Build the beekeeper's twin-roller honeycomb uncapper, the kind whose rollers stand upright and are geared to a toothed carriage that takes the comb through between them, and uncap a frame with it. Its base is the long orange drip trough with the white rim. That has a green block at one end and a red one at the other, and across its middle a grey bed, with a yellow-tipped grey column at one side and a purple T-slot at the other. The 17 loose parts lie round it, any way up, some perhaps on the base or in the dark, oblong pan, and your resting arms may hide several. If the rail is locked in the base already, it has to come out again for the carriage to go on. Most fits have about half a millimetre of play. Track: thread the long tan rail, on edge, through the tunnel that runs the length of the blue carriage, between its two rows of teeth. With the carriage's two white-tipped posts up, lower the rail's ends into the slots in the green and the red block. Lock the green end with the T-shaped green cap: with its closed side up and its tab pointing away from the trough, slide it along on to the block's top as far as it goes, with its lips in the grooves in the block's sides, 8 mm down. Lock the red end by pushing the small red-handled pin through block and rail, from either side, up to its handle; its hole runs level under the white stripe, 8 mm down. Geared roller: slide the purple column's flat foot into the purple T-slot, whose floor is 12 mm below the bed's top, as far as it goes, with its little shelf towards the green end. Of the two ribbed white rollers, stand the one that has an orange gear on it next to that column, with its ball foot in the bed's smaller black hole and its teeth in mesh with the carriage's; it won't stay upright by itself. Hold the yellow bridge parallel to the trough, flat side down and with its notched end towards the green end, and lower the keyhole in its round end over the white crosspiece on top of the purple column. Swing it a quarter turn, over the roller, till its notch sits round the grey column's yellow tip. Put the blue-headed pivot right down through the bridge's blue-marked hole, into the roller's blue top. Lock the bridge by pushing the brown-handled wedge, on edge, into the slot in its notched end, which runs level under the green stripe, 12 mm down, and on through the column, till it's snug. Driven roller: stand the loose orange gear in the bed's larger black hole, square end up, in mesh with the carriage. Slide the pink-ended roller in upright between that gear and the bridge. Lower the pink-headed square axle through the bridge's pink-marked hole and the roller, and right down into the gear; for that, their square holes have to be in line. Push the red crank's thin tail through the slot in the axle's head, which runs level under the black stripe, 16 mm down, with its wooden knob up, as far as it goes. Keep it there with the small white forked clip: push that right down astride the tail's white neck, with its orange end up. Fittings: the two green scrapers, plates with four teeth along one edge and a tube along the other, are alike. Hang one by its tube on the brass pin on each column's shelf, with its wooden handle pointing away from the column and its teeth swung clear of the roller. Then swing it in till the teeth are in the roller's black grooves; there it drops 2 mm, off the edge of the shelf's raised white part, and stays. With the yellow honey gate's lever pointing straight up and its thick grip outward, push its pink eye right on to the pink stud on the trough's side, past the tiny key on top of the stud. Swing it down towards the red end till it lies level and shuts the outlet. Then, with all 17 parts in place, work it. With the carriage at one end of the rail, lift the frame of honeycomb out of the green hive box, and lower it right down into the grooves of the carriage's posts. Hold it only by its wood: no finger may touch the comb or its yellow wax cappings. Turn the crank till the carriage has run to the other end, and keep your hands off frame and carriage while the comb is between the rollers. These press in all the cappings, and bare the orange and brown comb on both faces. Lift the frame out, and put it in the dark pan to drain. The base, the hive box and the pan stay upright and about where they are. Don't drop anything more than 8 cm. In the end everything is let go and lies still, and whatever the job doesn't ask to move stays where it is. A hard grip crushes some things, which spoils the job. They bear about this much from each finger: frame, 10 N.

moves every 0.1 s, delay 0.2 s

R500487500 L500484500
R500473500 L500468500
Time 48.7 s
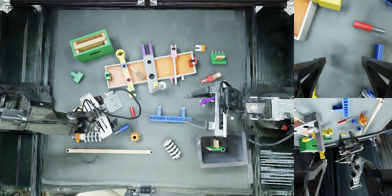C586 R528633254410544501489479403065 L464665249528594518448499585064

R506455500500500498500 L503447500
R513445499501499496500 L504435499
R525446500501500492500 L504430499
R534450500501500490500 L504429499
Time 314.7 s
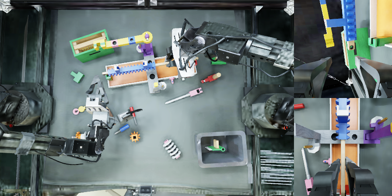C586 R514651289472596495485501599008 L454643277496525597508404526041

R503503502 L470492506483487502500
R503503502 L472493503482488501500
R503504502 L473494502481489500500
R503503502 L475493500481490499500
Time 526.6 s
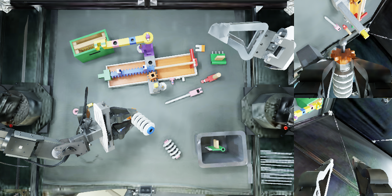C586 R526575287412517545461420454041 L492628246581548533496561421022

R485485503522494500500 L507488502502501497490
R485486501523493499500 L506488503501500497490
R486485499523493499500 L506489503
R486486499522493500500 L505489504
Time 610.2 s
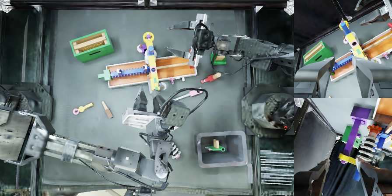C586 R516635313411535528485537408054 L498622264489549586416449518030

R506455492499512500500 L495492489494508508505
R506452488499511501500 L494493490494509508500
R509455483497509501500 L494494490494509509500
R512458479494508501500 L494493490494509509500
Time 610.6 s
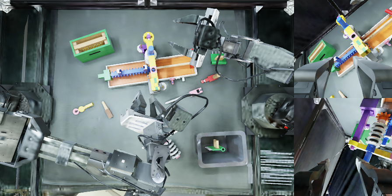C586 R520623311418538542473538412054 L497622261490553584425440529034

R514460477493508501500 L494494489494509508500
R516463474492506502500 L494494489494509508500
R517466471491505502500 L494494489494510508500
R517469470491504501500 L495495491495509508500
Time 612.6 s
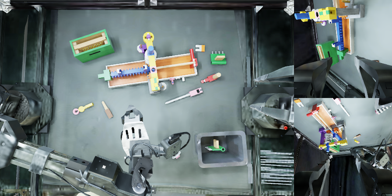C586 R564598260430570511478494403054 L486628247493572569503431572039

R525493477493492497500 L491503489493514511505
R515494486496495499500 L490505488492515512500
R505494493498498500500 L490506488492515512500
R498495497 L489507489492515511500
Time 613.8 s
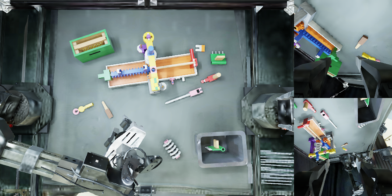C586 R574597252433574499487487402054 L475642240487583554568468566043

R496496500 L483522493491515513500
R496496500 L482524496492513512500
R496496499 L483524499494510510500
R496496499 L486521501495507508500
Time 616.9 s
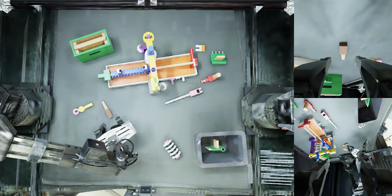C586 R574597252433574499486487402054 L463662241477586546588498548043

R496495499
R496495499
R496495499
R496495499
R496495499
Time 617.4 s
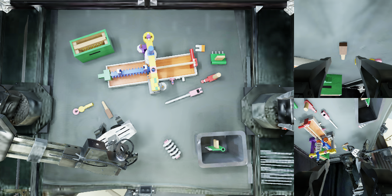C586 R574597252433574499486487402054 L462662241477586546588498548043

R496495500
R496496499
R496495500
R496496500
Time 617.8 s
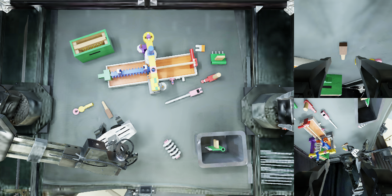C586 R574597252433574499487487402054 L463662241477586546588498548043

R496495500
R496495500
R496495500
R496495500 L500502502
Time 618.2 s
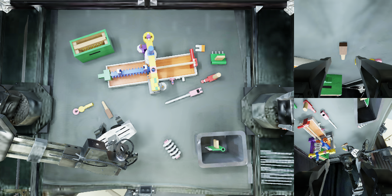C586 R574597252433574499487487402054 L463662241477586546588498548043

R496495499 L499504502
R496495500 L498505503
R496495500 L498506504
R496495500 L498506504
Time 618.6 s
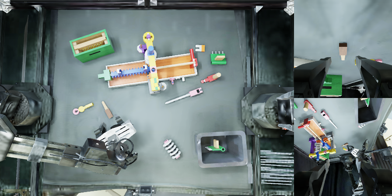C586 R574597252433574499487487402054 L462663242477586546588498547043

R496495500 L498506504
R495495500 L498506503
R495495500 L499506503
R496495500 L499506503
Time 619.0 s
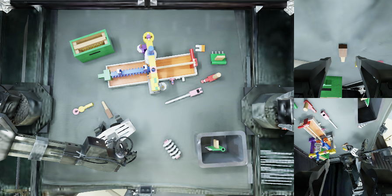C586 R574597252433574499486487402054 L461665243477586546588498547043

R496495499 L498506504
R495495500 L498506504
R495495500 L498506504
R496495500 L498506503
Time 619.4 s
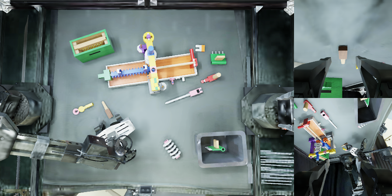C586 R574597252433574499486487402054 L461667244477586546588499547043

R496495500 L498507504
R495495500 L498507504
R495495500 L499504503
R496495500 L498504502
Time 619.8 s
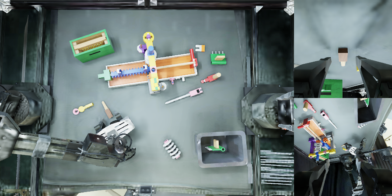C586 R574597252433574499487486402054 L460670245477586546588499547043

R496495500 L498505503
R495495500 L498506504
R496495500 L499504503
R496495499 L498505502
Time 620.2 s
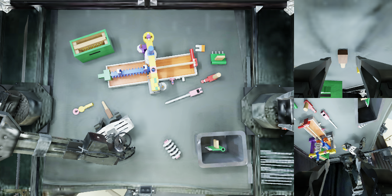C586 R574597252433574499486487402054 L460671246477586546588499547043

R496495500 L499505502
R496495500 L499506502
R496495500 L499505502
R496495500 L498504502
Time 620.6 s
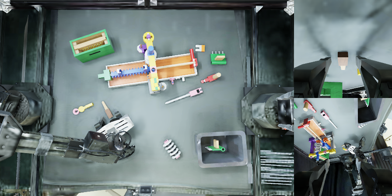C586 R574597252433574499487487402054 L460673246477586546588499547043

R495495500 L500500500500500500500
R495495500
R496495499
R496495500
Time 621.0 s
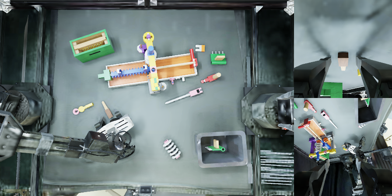C586 R574597252433574499486487402054 L460673246477586546588498547044

R496495499
R496495500
R496495500
R496495500
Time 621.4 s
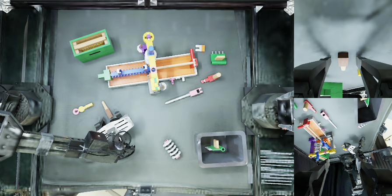C586 R574597251433574499487487402054 L460673246477586546588498547044

R496495500 L499500500500500500460
R496495500 L499500500500500500460
R496495500 L500500500500500500471
R496495499 L501500500500500500484
R496495499 L501500500500500500484
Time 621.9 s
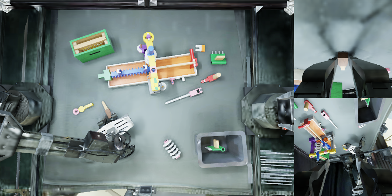C586 R574597252433574499486487402054 L459673246477586546589499547017

R496495500 L501500500500500500484
R496495499
R496495500
R496495501
R496495500
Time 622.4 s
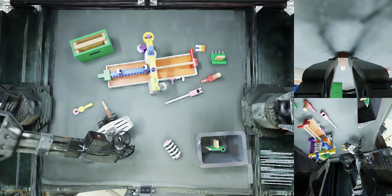C586 R574597251433574499487487402054 L459673246477586546589499547017

R496495500
R496495500
R496495500
R496495500
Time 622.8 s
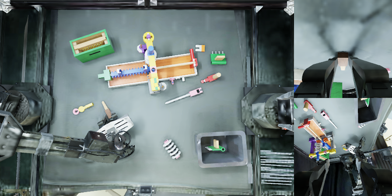C586 R574597252433574499486487402054 L459673246477586546589499547017

R496495500
R495495500
R495495500
R496495500
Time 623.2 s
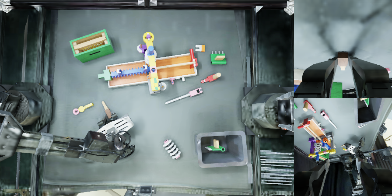C586 R574597252433574499486487402054 L459673246477586546589499547017

R496495499
R495495499
R496495499
R496495500
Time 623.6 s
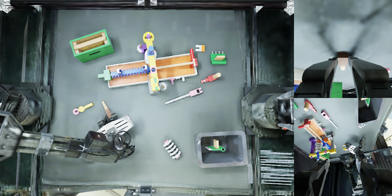C586 R574597252433574499486487402054 L459673246477586546588499547017

R496495499
R496495500
R496495500
R496495500
R496495500
R496495500
R496495499
R496495500
R496495500
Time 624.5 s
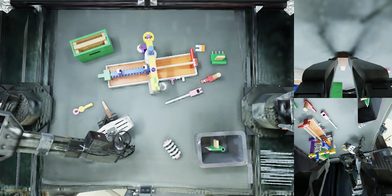C586 R574597252433574499487487402054 L459673247477586546588499547017

R496495500 L500485499
R496495500 L500469500
R496495500 L504461505505499496490
R496495500 L508460511510499493490
R496495500 L512470515514499489490
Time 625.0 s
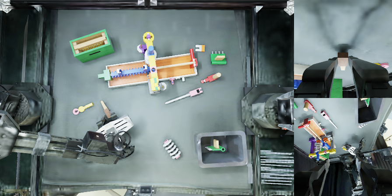C586 R574597252433574499487487402054 L460666247477585548588498547017

R496495500 L515478515516499487490
R496495500 L517482513516501486490
R496496500 L519483511516501486490
R495495500 L519484511516502485490
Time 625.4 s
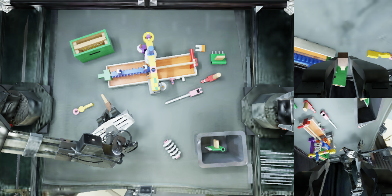C586 R574597251433574499487487402054 L464659254486577562585477547017

R496496500 L520485510516502485490
R496496499 L520486508516503484490
R496497499 L520487506515503484490
R496498499 L521487504514504484490
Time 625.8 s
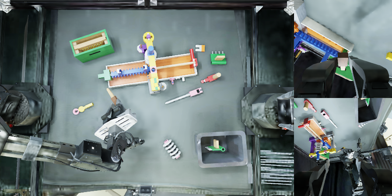C586 R574597252433574500486487402054 L471654258500565576579453540017

R496498499 L521487503513505484490
R496498500 L522486501512506483490
R496498500 L522486498512507483490
R496498500 L522486496511507482490
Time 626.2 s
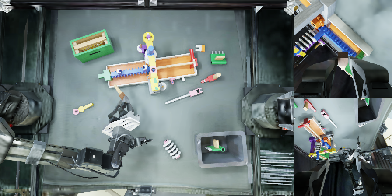C586 R574597251433574499487487402054 L479650261515551584568432529017

R496498500 L522485494511508482490
R496498500 L522485492510509482490
R496498500 L523486489508510482490
R496498500 L523486487507511482490
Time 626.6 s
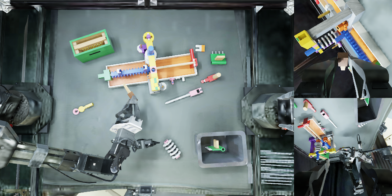C586 R574597252433574499486486402054 L487646260531536588552416515017

R496498500 L522486485507512482490
R496498500 L522486482506513483490
R496498500 L521487480505513483490
R497498500 L521487478504514483490
